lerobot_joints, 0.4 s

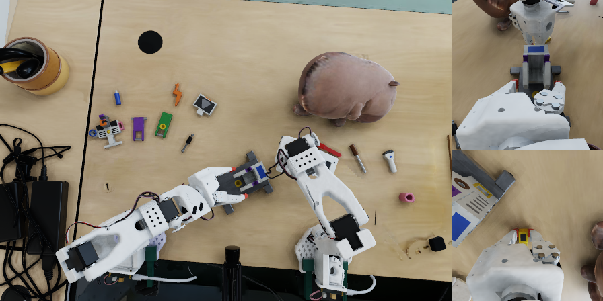R joints -34 4 16 70 -42, 177 -105 13, -1 -7 -100, 97 -26 1, 13. L joints 54 -39 65 9 -90, 120 2 59, 44 -66 -61, -85 -52 -5, 48. Camera 101 17 669, 12 1 -99, 7 -100 0
{"right_j1.pos": -33.8, "right_j2.pos": 3.5, "right_j3.pos": 15.7, "right_j4.pos": 69.7, "right_j5.pos": -41.8, "right_grip.pos": 12, "left_j1.pos": 54.0, "left_j2.pos": -38.6, "left_j3.pos": 65.3, "left_j4.pos": 9.3, "left_j5.pos": -90.1, "left_grip.pos": 41}

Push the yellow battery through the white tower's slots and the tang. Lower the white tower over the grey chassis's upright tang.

{"right_j1.pos": -33.8, "right_j2.pos": 3.5, "right_j3.pos": 15.7, "right_j4.pos": 69.7, "right_j5.pos": -41.8, "right_grip.pos": 5, "left_j1.pos": 54.5, "left_j2.pos": -59.3, "left_j3.pos": 63.1, "left_j4.pos": 30.3, "left_j5.pos": -90.1, "left_grip.pos": 42}
